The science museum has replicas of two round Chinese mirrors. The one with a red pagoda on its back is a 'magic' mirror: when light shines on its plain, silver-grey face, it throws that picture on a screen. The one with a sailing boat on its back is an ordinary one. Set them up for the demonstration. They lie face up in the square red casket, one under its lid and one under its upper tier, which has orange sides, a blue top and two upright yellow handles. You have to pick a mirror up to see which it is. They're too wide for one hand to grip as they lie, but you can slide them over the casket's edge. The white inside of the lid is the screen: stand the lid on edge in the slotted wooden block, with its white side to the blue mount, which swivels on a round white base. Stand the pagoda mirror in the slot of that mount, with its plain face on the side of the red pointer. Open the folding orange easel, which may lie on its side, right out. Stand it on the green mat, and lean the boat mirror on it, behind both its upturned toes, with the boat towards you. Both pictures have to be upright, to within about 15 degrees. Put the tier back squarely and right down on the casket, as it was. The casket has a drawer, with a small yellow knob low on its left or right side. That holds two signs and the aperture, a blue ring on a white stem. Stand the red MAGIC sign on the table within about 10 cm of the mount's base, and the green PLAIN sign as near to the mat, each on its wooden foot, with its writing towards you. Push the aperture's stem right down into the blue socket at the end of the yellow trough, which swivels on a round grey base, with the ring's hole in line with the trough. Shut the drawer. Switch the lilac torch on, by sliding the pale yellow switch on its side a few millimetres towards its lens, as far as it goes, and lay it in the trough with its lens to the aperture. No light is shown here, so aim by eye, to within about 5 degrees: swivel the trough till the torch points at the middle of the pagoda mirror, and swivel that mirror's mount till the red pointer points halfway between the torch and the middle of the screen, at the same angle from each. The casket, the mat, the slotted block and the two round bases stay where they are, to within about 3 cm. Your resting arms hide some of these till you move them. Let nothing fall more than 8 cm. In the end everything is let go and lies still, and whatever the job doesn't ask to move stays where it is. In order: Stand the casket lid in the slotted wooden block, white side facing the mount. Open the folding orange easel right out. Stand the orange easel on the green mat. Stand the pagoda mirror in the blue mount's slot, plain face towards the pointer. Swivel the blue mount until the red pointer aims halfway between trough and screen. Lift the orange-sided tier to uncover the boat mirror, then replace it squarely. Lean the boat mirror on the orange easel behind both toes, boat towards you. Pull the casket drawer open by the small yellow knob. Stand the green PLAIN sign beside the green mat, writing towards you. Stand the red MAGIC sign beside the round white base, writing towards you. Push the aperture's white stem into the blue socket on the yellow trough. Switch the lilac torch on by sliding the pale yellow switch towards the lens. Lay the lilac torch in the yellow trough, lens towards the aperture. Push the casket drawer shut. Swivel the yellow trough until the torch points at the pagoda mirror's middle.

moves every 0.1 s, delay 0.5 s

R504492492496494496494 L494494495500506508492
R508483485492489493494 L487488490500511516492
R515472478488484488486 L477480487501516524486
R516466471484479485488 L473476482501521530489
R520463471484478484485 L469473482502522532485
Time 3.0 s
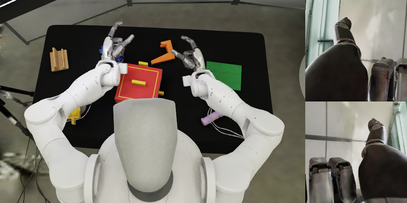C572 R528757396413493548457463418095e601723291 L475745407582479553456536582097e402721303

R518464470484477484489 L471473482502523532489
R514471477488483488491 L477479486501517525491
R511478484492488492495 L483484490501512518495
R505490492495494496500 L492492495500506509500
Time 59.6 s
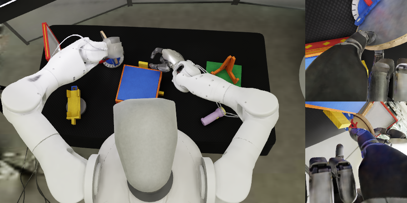C572 R500770385427567513480498402028e591709307 L455767395478587543588499547008e400690309

Le503494502
hold
hold
hold
hold
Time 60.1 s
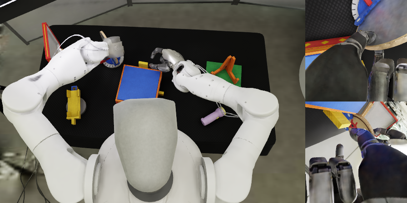C572 R500770385427567513480498402028e591709307 L455767395477587543587499550008e400690309

hold
hold
hold
R492509502500500497500 L500500500500500500514
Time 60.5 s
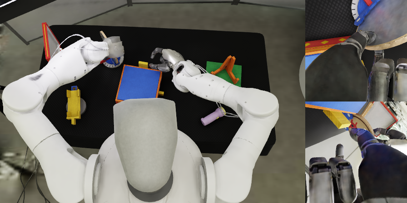C572 R500770385427567513480498402029e591709307 L455767395476587543587499550008e401689309

R484518504500500494500 L500500500500500500506
R480520503500499494500 L500498501500500500511
R481520503500499494500 L499497501500500500509e504490502
R486515502500499497500 L498497501500500500515e504489502
R490509501 L499496502500500500512
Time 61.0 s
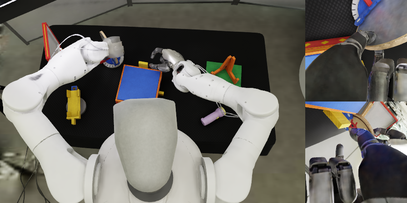C572 R499771386428568514480499402029e588710308 L455767395476587543587499550008e401688310

R493503501500500500486 L504492493500500500505
R493499502500500500486 L508488484
R496498502500500500480 L507487484
R498499500500499500485 L507487485e496485494
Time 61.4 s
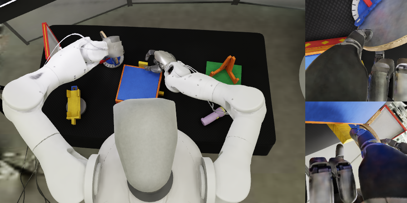C572 R492779387433573513481500402029e581712311 L455766395476587543587499550024e401686309

R499499500500500500491 L504492491e499489497
R500499500500500500491 L501497498
R500499501500500500491
hold
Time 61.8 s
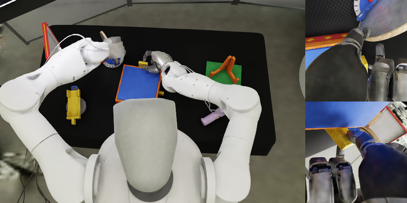C572 R489780388433573513481500402012e578713312 L457762390476587543587499550029e400683308

hold
hold
R500490500 L493497488496496494505
R500480500 L487493475492492488505
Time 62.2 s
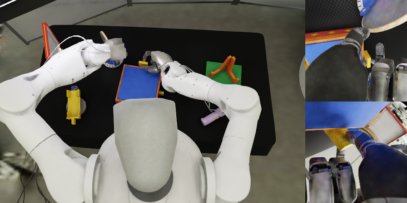C572 R489780388433574513481500402012e578713312 L459760388476587543587499550029e399680306

R511473500500495500491 L479489464489485481510
R523470499500491500491 L475487457486481476509
R549477499500482500491 L475491461486478475511
R569485497500473500491 L479495465487477476508
R561491498500479499492 L482499471487476477511
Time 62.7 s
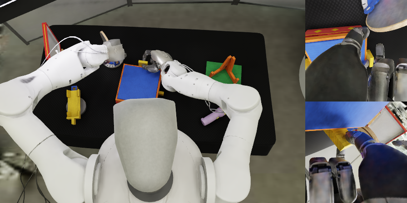C572 R489776388433573513481500402011e581710312 L456758383482592536583494555032e393682300

R543493498500485499492 L485501476486476477509
R521497499500492500492 L489505480486475479511
R505500500 L492508484486474480508
L496511490486474481511
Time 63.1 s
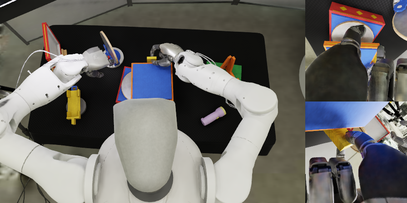C572 R508766387432573494509500400011e590704308 L447755365511598515556481581046e379686282

L499513494485473482508
L505517498483473484511
L509520502483473485509
L515522507482474486507
